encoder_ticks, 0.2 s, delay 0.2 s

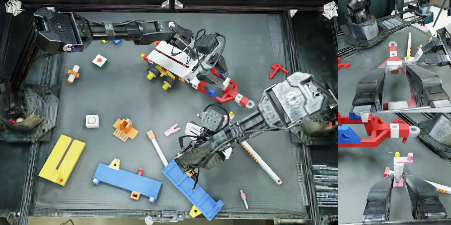R joints 23 37 -1 -22 111 147, -51 -165 65, 65 -59 -48, -58 -79 19, 14. L joints 22 36 -11 -83 52 105, 62 -157 141, -56 -75 -35, -81 59 3, 28. Camera -362 5 993, 35 0 -93, 1 -100 0
2310,2470,2033,1796,3311,3722,14,2296,2456,1917,1107,2643,3242,28

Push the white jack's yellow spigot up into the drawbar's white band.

2306,2455,2039,1793,3317,3721,0,2297,2455,1913,1106,2643,3244,0
